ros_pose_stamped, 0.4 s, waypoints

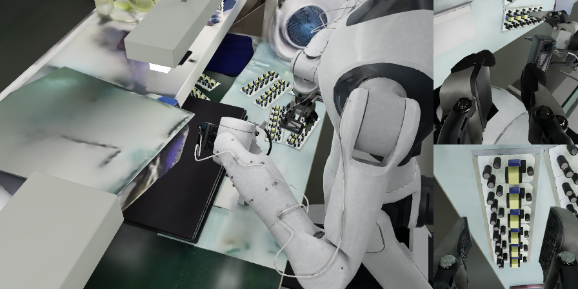R 171 -182 65, 0 1 -100, 97 -25 0, 59. L 271 70 214, 1 -74 -67, -1 -67 74, 21. Camera 90 878 1044, 23 -66 -72, -94 -33 0
right_pose: {position: {x: 0.1714, y: -0.1816, z: 0.0646}, orientation: {x: -0.792, y: -0.610, z: -0.004, w: 0.004}}
right_gripper: {position: 0.0592}
left_pose: {position: {x: 0.2714, y: 0.0701, z: 0.2136}, orientation: {x: 0.914, y: 0.000, z: 0.008, w: 0.405}}
left_gripper: {position: 0.0207}

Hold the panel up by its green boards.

right_pose: {position: {x: 0.1683, y: -0.1785, z: 0.0626}, orientation: {x: -0.787, y: -0.617, z: 0.001, w: -0.003}}
right_gripper: {position: 0.0585}
left_pose: {position: {x: 0.2708, y: 0.0661, z: 0.2127}, orientation: {x: 0.914, y: -0.001, z: 0.000, w: 0.405}}
left_gripper: {position: 0.0196}
